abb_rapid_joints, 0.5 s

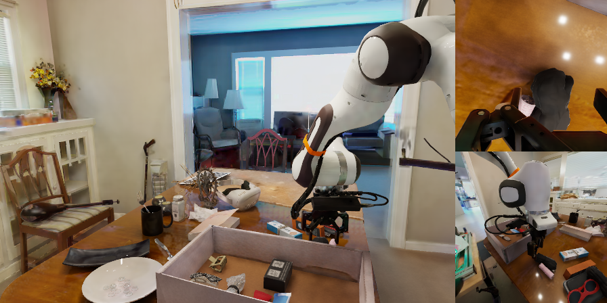R joints -25 23 -23 -127 16 148 6, 364 -411 58, -1 1 -100, 91 41 -1, 79. Camera 197 548 539, 47 -86 -19, -88 -48 -1
MoveAbsJ [-24.7,22.7,-22.7,-126.9,16.0,148.2,6.3], vmax, fine, tool0;
g_MoveTo 78.9;

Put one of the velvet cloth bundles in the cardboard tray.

MoveAbsJ [-27.0,27.7,-20.1,-124.9,19.3,151.8,4.1], vmax, fine, tool0;
g_MoveTo 78.2;
